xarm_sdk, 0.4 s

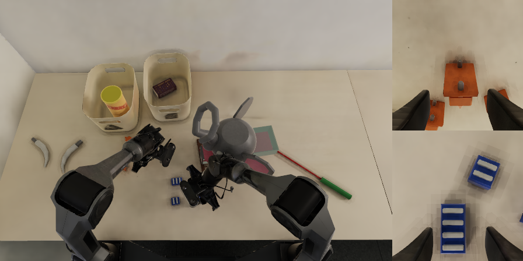R 184 23 31, -23 35 -91, 85 53 0, 46. L 326 208 64, 14 30 -94, -93 37 -2, 52. Camera 21 8 915, 42 1 -91, 0 -100 -1
right.set_servo_cartesian([184.2, 22.6, 30.7, -179.7, -24.9, 122.1])
right.set_gripper_position(412)
left.set_servo_cartesian([325.7, 207.6, 64.3, -179.0, 19.4, -111.2])
left.set_gripper_position(462)

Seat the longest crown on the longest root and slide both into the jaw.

right.set_servo_cartesian([177.4, 24.6, 16.4, -179.0, -24.7, 121.2])
left.set_servo_cartesian([326.2, 209.3, 54.9, -179.2, 22.2, -111.1])
left.set_gripper_position(467)
